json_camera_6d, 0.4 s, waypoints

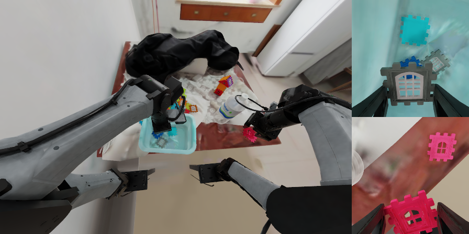R 349 60 463, 5 36 93, 72 63 -28, 57. L -62 39 457, -4 39 92, 24 90 -37, 52. Camera 552, 4 -42 -91
{"right": {"position": [0.349, 0.060, 0.463], "rotation": [0.688, -0.688, 0.229, 0.724, 0.630, -0.281], "gripper": 0.057}, "left": {"position": [-0.062, 0.039, 0.457], "rotation": [0.970, -0.205, 0.130, 0.240, 0.897, -0.371], "gripper": 0.052}}

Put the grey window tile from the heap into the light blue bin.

{"right": {"position": [0.441, 0.075, 0.518], "rotation": [0.722, -0.656, 0.221, 0.690, 0.658, -0.302], "gripper": 0.052}, "left": {"position": [-0.060, 0.086, 0.517], "rotation": [0.966, -0.234, 0.111, 0.259, 0.882, -0.393], "gripper": 0.047}}
